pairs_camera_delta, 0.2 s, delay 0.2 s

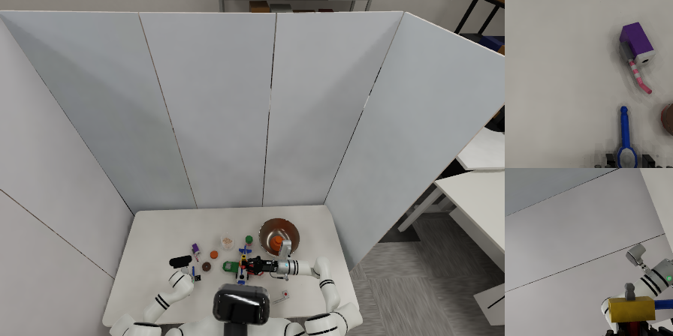R -32 394 985, -99 -9 -11, -13 85 50, 17. L -296 552 1204, -7 38 92, 98 -13 13, 35. Camera 1295, 1 -66 -75

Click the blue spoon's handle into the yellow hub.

R: position x=+0 y=+0 z=+0 grip=-17 | L: position x=+0 y=+3 z=+10 rotation rx=+0.1 ry=+0.2 rz=+0.2 grip=-2
